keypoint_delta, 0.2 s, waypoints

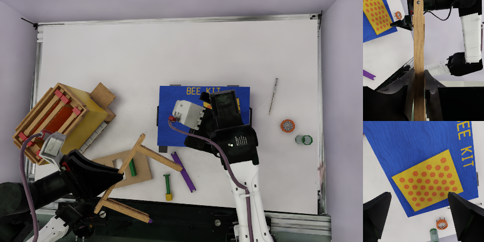R -4 699 27, -42 89 19, 34 -4 94, 90. L -223 523 -91, 86 26 43, 40 -88 -27, 14. Camera 896, -13 99 5, 99 13 0

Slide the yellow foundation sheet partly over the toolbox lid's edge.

R476526522533508467486510479 L500500500495512504505488496
